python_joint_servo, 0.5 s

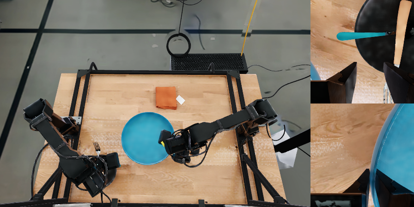R joints 20 105 86 -55 12 -58, -98 -71 134, 10 31 -94, 24 91 33, 5. L joints -49 96 79 -75 -14 27, -188 239 149, 19 -17 -97, -23 95 -21, 30. Camera -289 10 1029, 41 1 -91, 1 -100 0
right.servo_j([0.345, 1.828, 1.494, -0.965, 0.201, -1.006])
right.gripper.move(0.005)
left.servo_j([-0.848, 1.668, 1.378, -1.312, -0.251, 0.467])
left.gripper.move(0.030)

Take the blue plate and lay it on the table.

right.servo_j([0.345, 1.828, 1.493, -0.963, 0.199, -1.006])
right.gripper.move(0.000)
left.servo_j([-0.635, 1.641, 1.423, -1.251, -0.312, 0.483])
left.gripper.move(0.032)
